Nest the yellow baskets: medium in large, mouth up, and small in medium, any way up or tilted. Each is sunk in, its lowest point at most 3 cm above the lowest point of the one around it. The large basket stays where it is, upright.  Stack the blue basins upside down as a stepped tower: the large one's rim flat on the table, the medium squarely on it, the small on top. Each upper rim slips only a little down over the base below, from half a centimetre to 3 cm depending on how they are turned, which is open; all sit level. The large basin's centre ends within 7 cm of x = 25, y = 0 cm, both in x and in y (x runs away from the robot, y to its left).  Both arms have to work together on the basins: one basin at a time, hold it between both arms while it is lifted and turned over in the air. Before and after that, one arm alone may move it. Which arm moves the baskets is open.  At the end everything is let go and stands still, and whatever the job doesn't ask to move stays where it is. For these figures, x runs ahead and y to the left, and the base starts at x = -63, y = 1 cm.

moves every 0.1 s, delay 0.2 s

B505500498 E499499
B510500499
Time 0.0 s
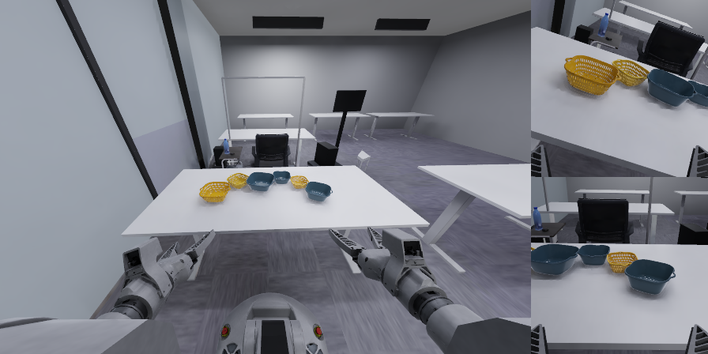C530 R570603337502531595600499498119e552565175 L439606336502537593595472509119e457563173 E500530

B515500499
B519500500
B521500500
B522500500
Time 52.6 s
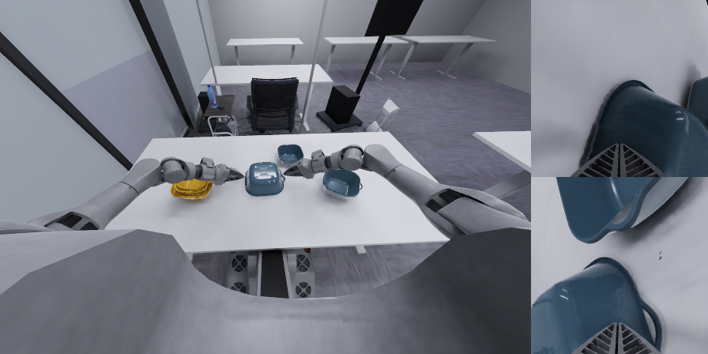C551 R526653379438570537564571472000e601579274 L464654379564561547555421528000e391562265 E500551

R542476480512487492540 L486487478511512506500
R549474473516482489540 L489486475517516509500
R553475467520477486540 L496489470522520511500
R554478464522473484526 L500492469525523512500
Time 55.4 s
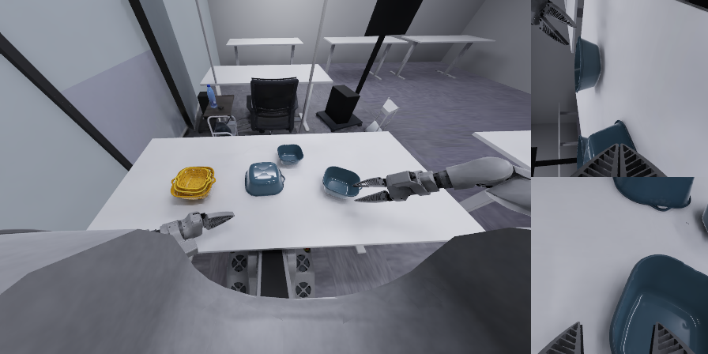C551 R600640338438571533514468594058e627559235 L467644310582535546468594485000e388559215 E500551

L502498498
L502499498
L502499498
L502499498
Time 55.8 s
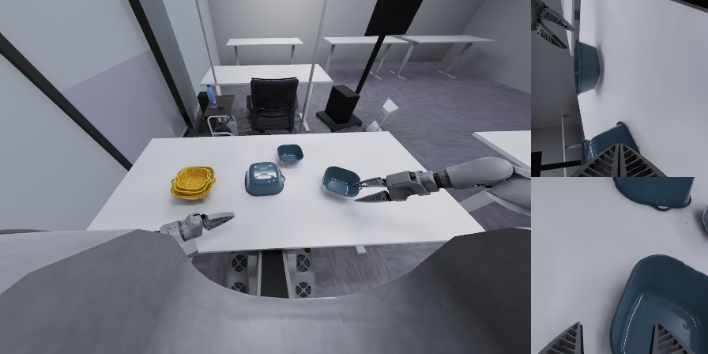C551 R600640338438571533514468594058e627559235 L468644309582535546468594486000e388559214 E500551

L501499498
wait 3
R498505502500502500500
R497509503
R494516504499502501500
R493519509499503501500
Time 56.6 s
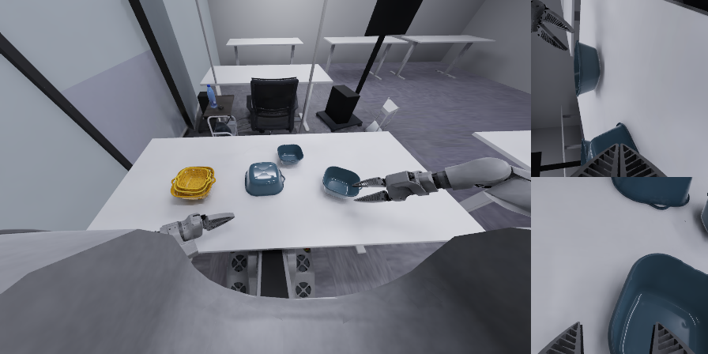C551 R599642338439571534515468594058e627560235 L468644309582535546468594486000e388559214 E500551

R495516513
R495515513
R496510511
R497505510
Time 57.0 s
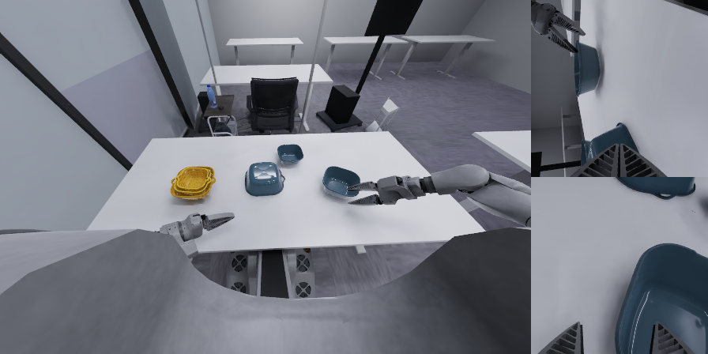C551 R596651340439572534517471594058e625564237 L468644309582535546468594486000e388559214 E500551

R499502505501500500460
R499499503501500500460
R499499502501500500460
R500499501501500500484
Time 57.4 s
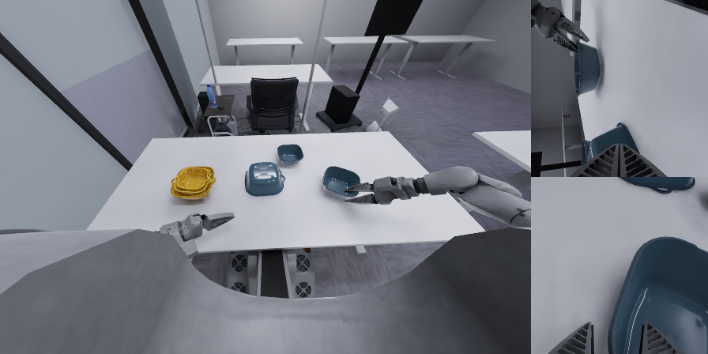C551 R596653342439572535518470594015e623566239 L468643309582535546468594486000e388559214 E500551

R500499500500500500493
R500499500500500500494
R500500500500500500494
R500494500
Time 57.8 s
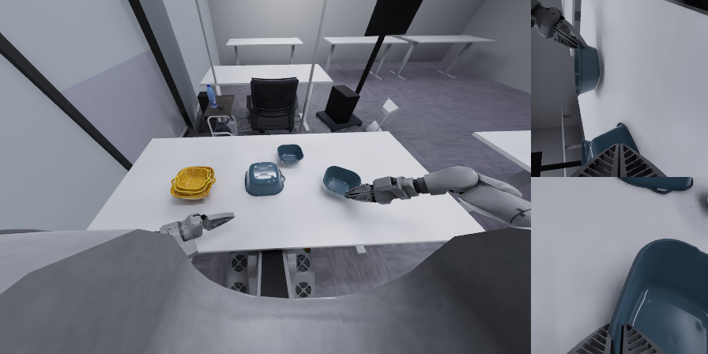C551 R596653342439571535518469593006e624566239 L468643309582535546468594486000e388559214 E500551

R500487500
R500480500
R500477498
R500479496
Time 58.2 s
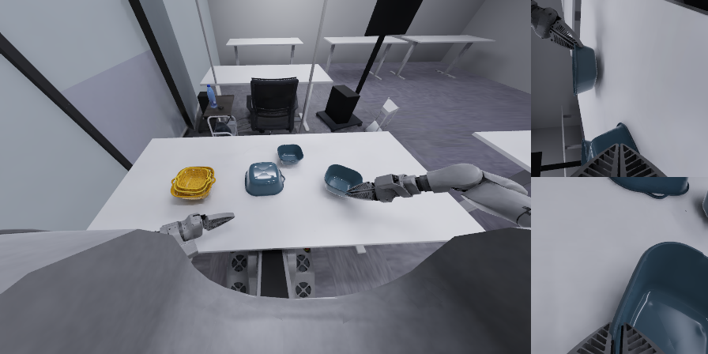C551 R596647343439571536518468593005e625563238 L468643309582535546468594486000e388559214 E500551

R499484495
R499493495e500499497
R499499496e498503498
R499501498
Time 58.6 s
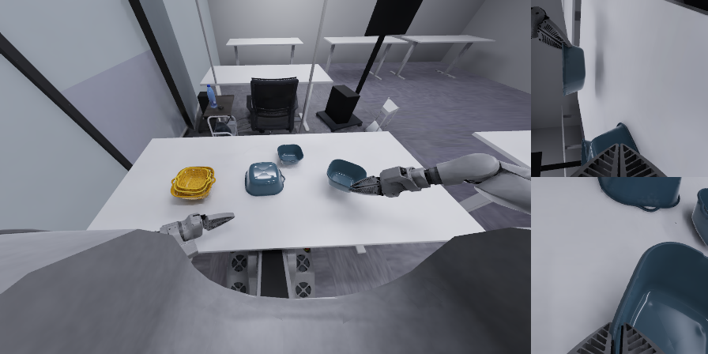C551 R596640343440571535517469593005e627559236 L468643309582535546468594486000e388559214 E500551

R500501500
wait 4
R495501497500499500494
R488501494500497500494
R475501488501495500494
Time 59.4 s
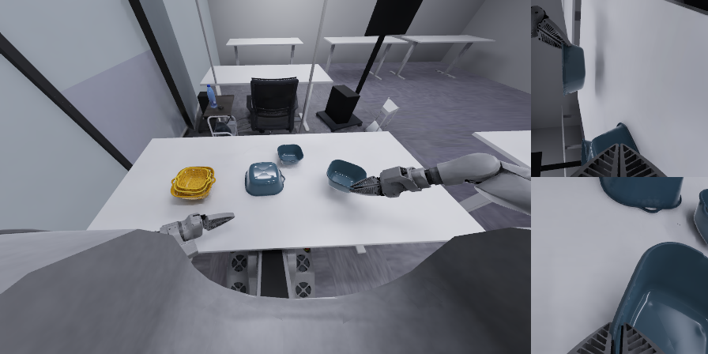C551 R595640342439572535517469594005e627560235 L468643309582535546468594486000e388559214 E500551

R466502484501494500494
R455505475500492500494
R449505473500491500494
R446505471500490500494e495506487
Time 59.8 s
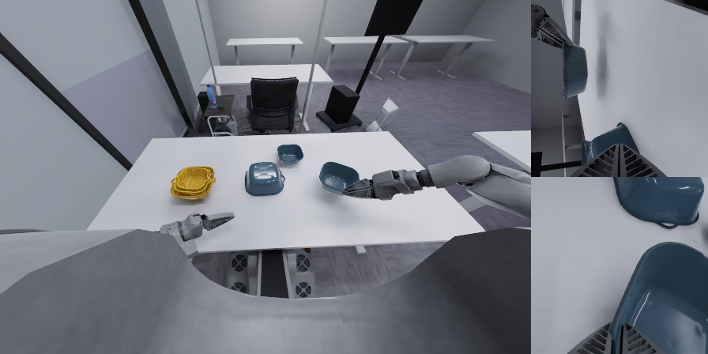C551 R582641337437571530509468594005e627560232 L468643309582535546468594486000e388559214 E500551

R446504472500490500494e495508489
R445502474501490500494
R446503474501490500494
R446503473501490500494
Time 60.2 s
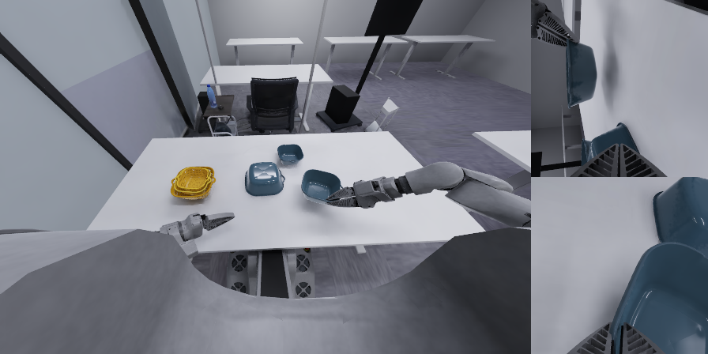C551 R561643326434572522495467594005e626561228 L468643309582535546468594486000e388559214 E500551

R447501476501490500494e495509501
R447500478501490500494e493513504
R446498481502491500494
R449498482502491500494
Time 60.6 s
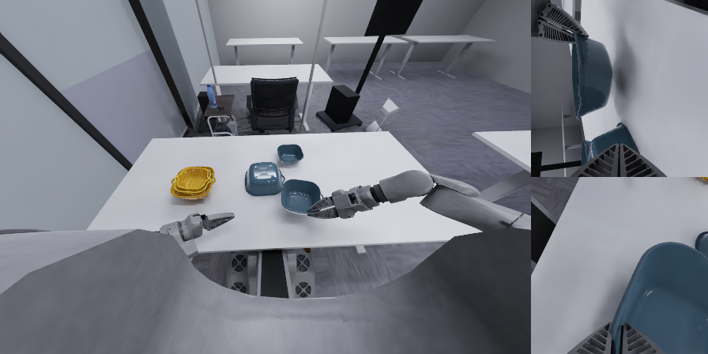C551 R539646313432572511481468593005e624564228 L468643309582535546468594486000e388559214 E500551

R451499483502491500494
R461502490503493500494
R469503495503495500494
R482507498502497500494
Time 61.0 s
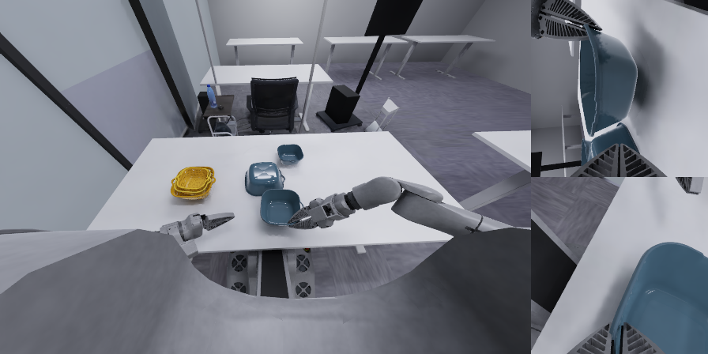C551 R520648304431573504470467589005e621569231 L468643309582535546468594486000e388559214 E500551

R490508501
R496508501
R497504501
R499501501500500501527
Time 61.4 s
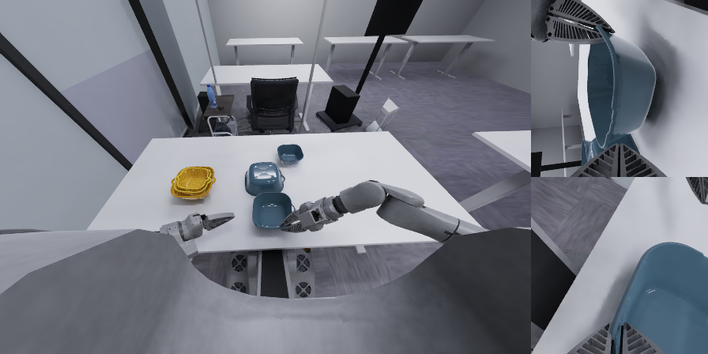C551 R515652303432573503467466588005e618573232 L468643309582535546468594486000e388559214 E500551

R499499501500500501527
R498499500500500501519
R498498500
R498498500
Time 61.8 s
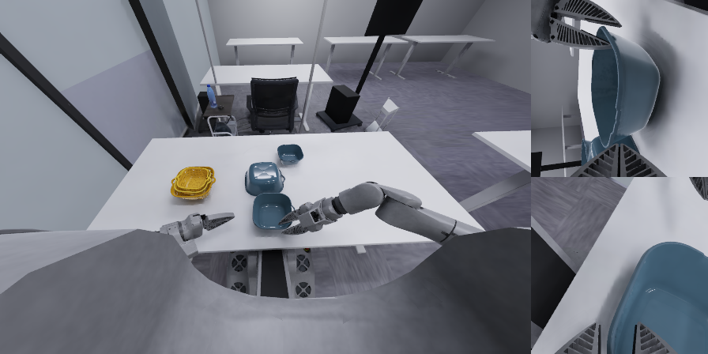C551 R516653303432573503468466588030e618574232 L468643309582535546468594486000e388559214 E500551

R498498499
hold
R501494499
R504490498
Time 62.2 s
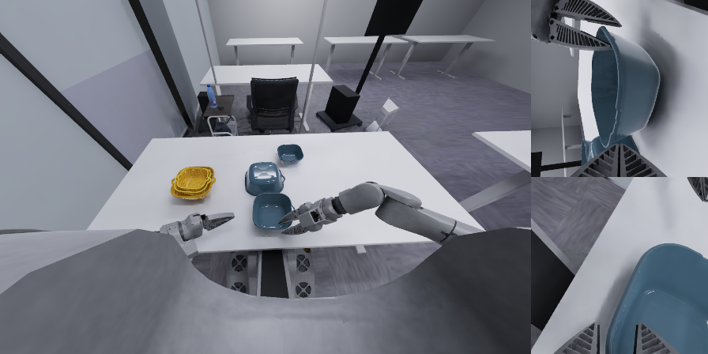C551 R515652303431573503468466588030e618573232 L468643309582535546468594486000e388559214 E500551

R509483495501499500500
R513477494503499501500
R517476495509497504469
R521479494514495506469
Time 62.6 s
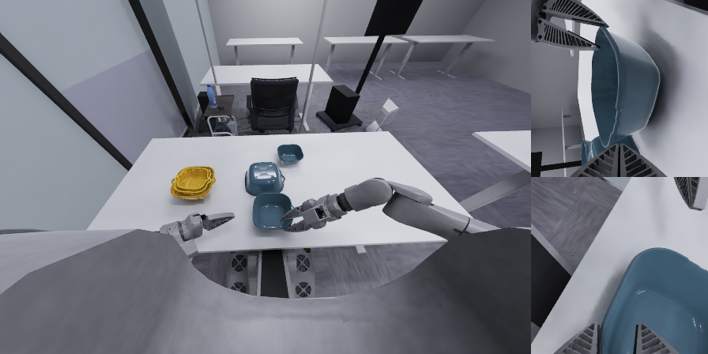C551 R519644305430571506469462587030e621568230 L468643309582535546468594486000e388559214 E500551

R523492493521493508489e498488456
R524504496527493510500e484508452
R524512503530495511500
R524516509530497509500
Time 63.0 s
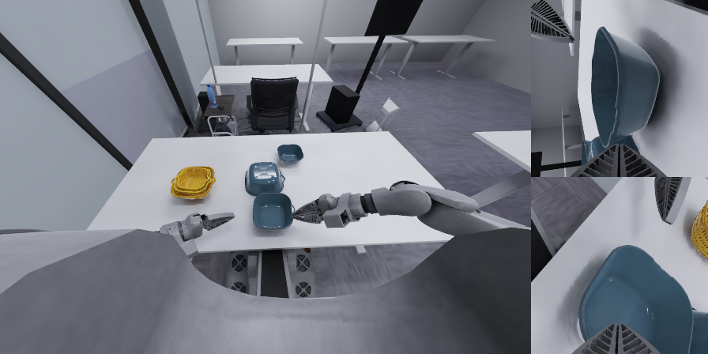C551 R528637310421558523468431565000e622563219 L468643309582535546468594486000e388559214 E500551

R514512505519499507500
R511514507518500506500
R514518513521500504500
R510513509515500504500
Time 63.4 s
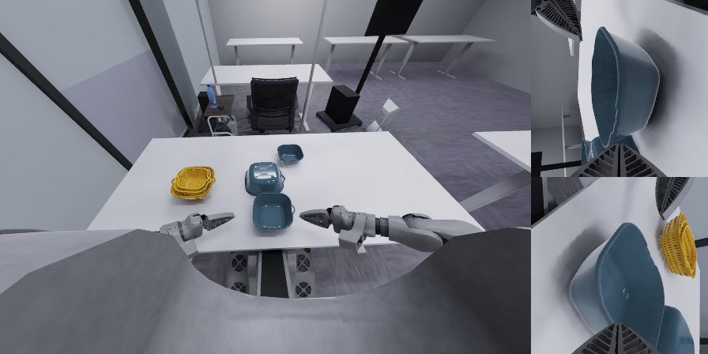C551 R536643312416539537474410535000e613571210 L468643309582535546468594486000e388559214 E500551

R507509508510501502500
R507511507510501501500
R505507506507501501500
R503502505
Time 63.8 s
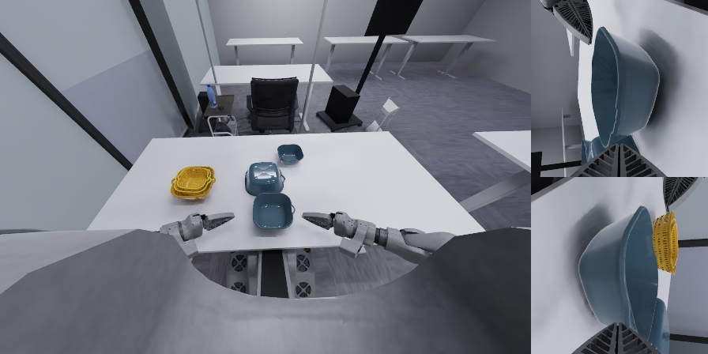C551 R539649315414527543478404517000e608577211 L468643309582535546468594486000e388559214 E500551

R501501502
hold
hold
hold
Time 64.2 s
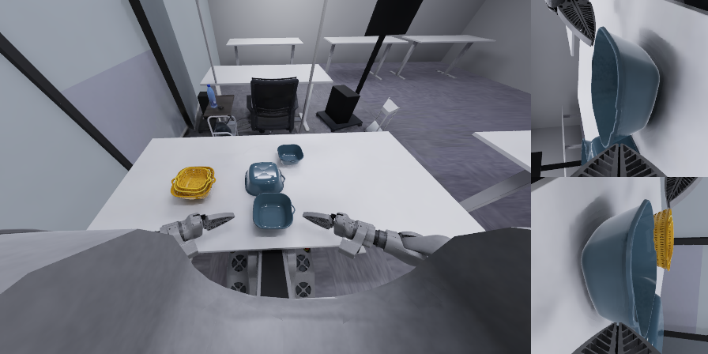C551 R540649316414526544479404515000e607578211 L468643309582535546468594486000e388559214 E500551

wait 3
R498502501 L504503502
R496503502 L508505504
R492505505 L515512508
R489508506 L520517513
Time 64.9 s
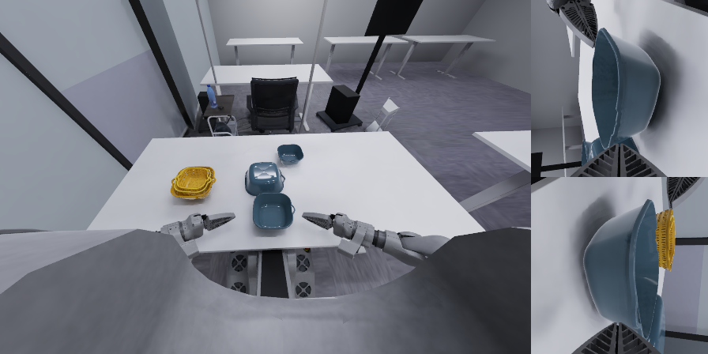C551 R539650316414526544479403515000e606579212 L470644309582534545469594486000e389561215 E500551

R486510509 L524521517
R484511510 L527522520
R484509510 L525518518
R485507508 L522514516
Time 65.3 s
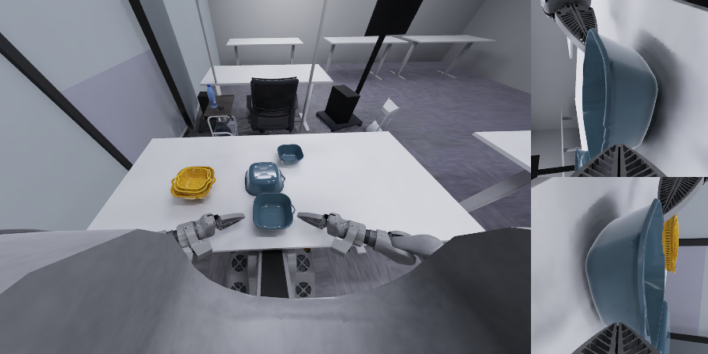C551 R533654318414526544478404516000e603582213 L481652313582535545469594485000e393567218 E500551

R487504506 L517510511
R489501504 L513506508
R492500502 L508504504
R493499501 L506502503
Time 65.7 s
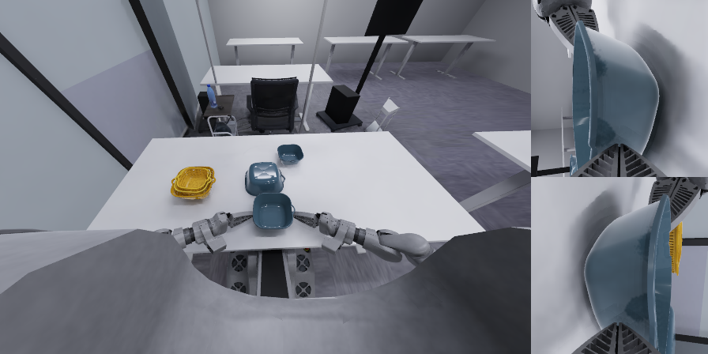C551 R528656320414526545478404515000e600584215 L488656316582534546469594486000e397573221 E500551

R494499499 L505501500
R495499497 L504501499
R495499496 L504501498
R495499495 L504501498
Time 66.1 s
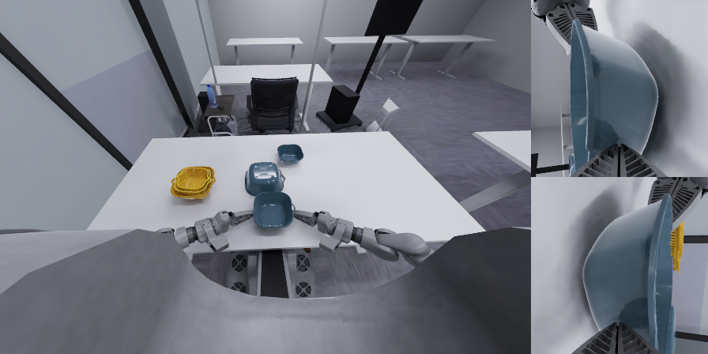C551 R528656322415527546478404515000e600585215 L489656318581535547468594486000e397574221 E500551

R495499495 L504501498
R495499496 L504501497
R495499496 L504501497
R495499495 L504501498
R495499495 L504501498
R495499495 L504501497
R495499495 L504501497
R495499496 L504501498
R495499496 L504501498
R495492495498499500500 L504494497
R494484495 L504487497499501499500
R494470493496498502500 L504473496496501498500
R494461492494497503500 L505463495494502498500
R494457491491496503500 L505459492492503498500
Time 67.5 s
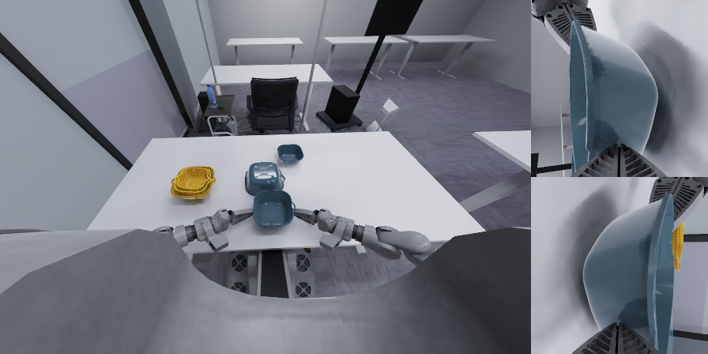C551 R527650323415528545478404518000e602583214 L488650319581535546469594484000e396572220 E500551

R493456490489496503500 L505458492490504498500
R494460489488495504500 L504462491488504497500
R494464488487495504500 L503467491486505497500
R495467490484494505500 L503470492484505495500
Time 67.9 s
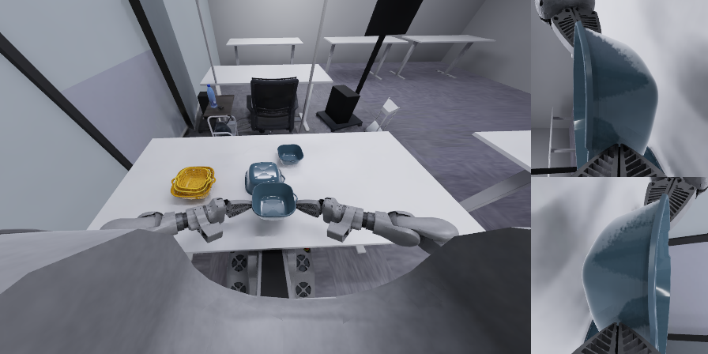C551 R527634322413531539481407532000e609578215 L488632318584538540472592471000e391565220 E500551

R495467492483494507500 L502471494483506494500
R496470493481494507500 L502474495481505494500
R495470493480495508500 L501476496480505494500
R495472495480496509500 L502477497479504493500
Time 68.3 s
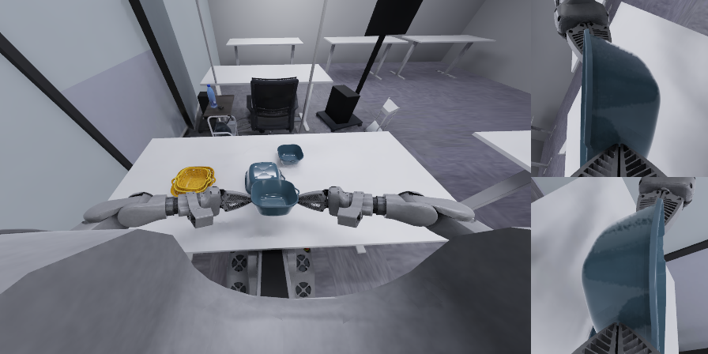C551 R527622320409532526487417554000e619570224 L488619317589538525478583449000e384555231 E500551

R494472497479496510500 L501477499479504493500
R494470500480497509500 L502477501479503493500
R493467503481498508500e502498517 L502476504479501493500e501497516
R493469504479499509500e497506511 L502476504478500493500e502504508
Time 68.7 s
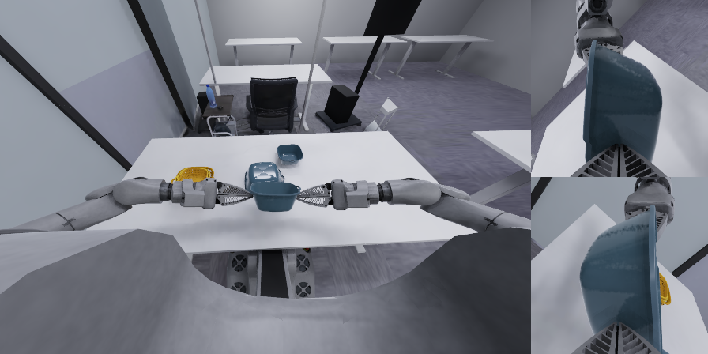C551 R527614319405527513494438578000e625563234 L488609316594532509485564425000e380546244 E500551

R493470503477500511500 L503477503476499491500
R494470506476502511500 L505477504475499490500 B501501507
R493472508475503510500 L504479505475499491500 B501501511
R493477506475503510500e497506504 L504483506475497492500 B501501514
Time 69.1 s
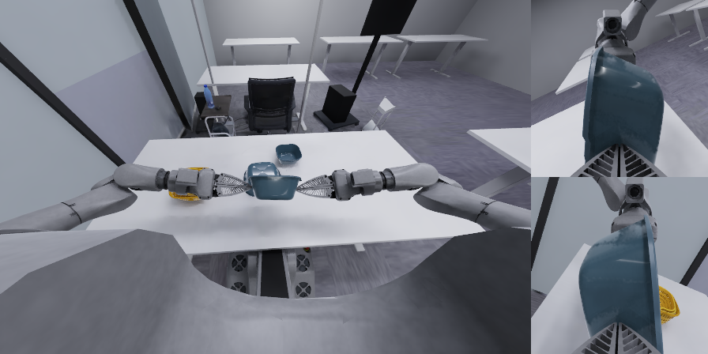C551 R527604321402518507502469595000e625563239 L488598319598521501493536407000e381545249 E500551

R493481505475503510500e496508501 L504486506474496492500 B501501516
R493487506475505510500 L504493504474496492500e502507499 B501501519
R493492507476505509500 L505497504475496492500e502511497 B501501521
R494496512476507509500 L506501509475494491500 B501501524
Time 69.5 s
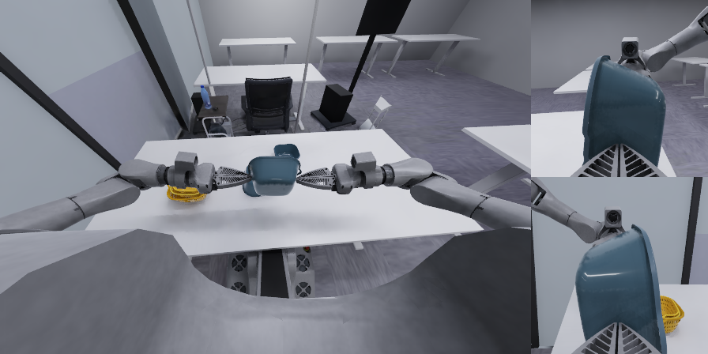C551 R526598325401508510511506599000e625564240 L488592325600510503502501400000e381546251 E500551

R493499518476509510500 L506505514474493491500 B501501526
R493502523476509509500e491514500 L504507521475491492500 B501501528
R492503526476509508500 L502507526476490494500 B501501530
R491504528477509506500 L500506528477489494500 B501501532
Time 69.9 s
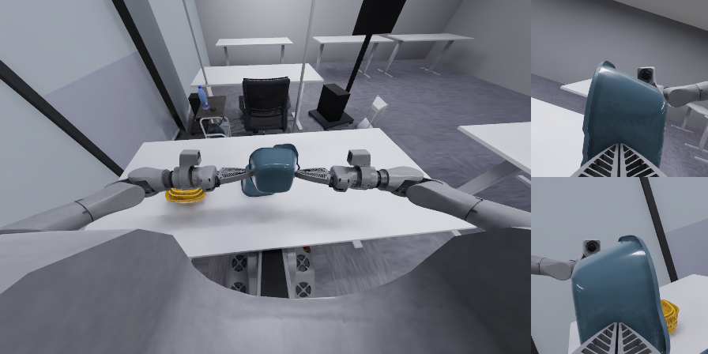C551 R524597342403501522521542588000e622565249 L486593343599500513512464407000e380548260 E500551

R491504527478509506500 L500507525477490495500e502507496 B501501534
R491502525480507505500 L500508521479491496500e501505495 B501501536
R490503522481506503500 L500509517480492496500 B501501534
R491502522482505502500 L501509514481493497500 B501501529
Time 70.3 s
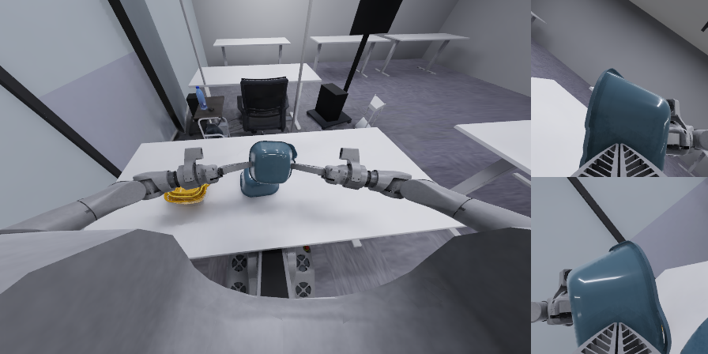C551 R521601355406504534528569567000e620568253 L482596358595500532525437427000e381549257 E500551

R490502519483504502500e492508512 L500507514482494498500 B501501518
R490502518485504502500e491510513 L500507514484495499500 B501501508
R490502518485504502500 L501506514485495499500
R490503517485503501500 L501506514485495499500e502506501
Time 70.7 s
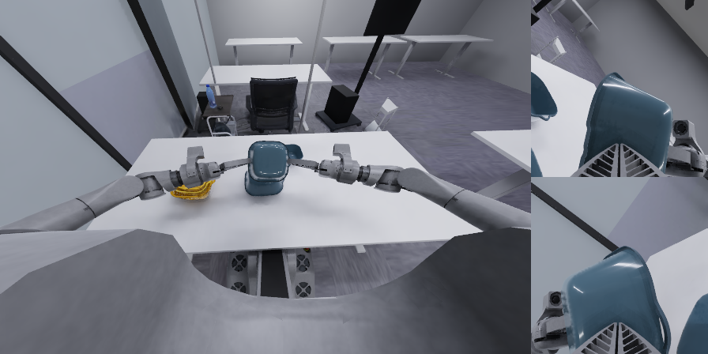C551 R521606356410514541533583545000e619572249 L481603358590507543531420449000e382550250 E500551

R490504517486503500500 L501507513485495499500e503508501
R490504517487503500500 L501509512486495498500
R490504516487503501500 L500509513486495499500
R490505515487502500500 L500510513486496499500
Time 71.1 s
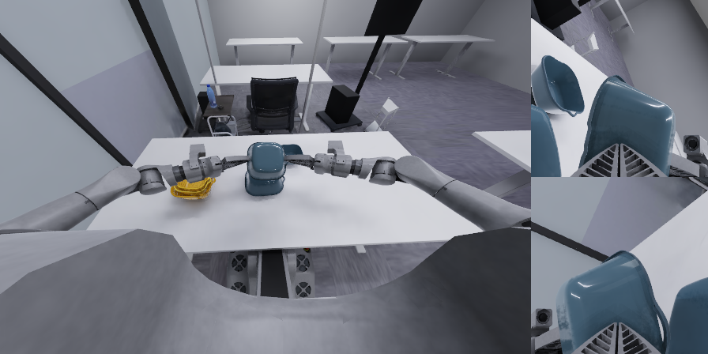C551 R520611364413525543538590524000e616574255 L479608366586517549534411470000e383551252 E500551

R489506515487502500500 L500511512487496500500
R489506515488502500500 L500511513487495500500
R490508515488503499500 L500513511486496500500
R490511514488503499500 L501517510487496500500
